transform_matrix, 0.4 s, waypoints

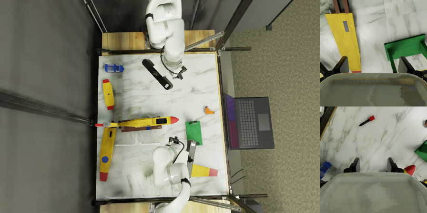R -52 -218 284, 0 0 -100, -63 78 0, 59. L -71 192 173, -27 2 -96, -22 -97 5, 88. Camera 16 134 1284, -1 -17 -98, -100 3 0
right matrix: -0.777 -0.629 -0.003 -0.052 -0.629 0.777 -0.003 -0.218 0.004 -0.001 -1.000 0.284; gripper: 0.059
left matrix: 0.935 -0.223 -0.275 -0.071 -0.228 -0.974 0.017 0.192 -0.271 0.047 -0.961 0.173; gripper: 0.088

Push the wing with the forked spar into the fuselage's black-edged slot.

right matrix: -0.778 -0.628 -0.002 -0.052 -0.628 0.778 -0.003 -0.218 0.003 -0.001 -1.000 0.284; gripper: 0.060
left matrix: 0.952 -0.203 -0.229 -0.069 -0.198 -0.979 0.044 0.271 -0.233 0.004 -0.973 0.047; gripper: 0.089
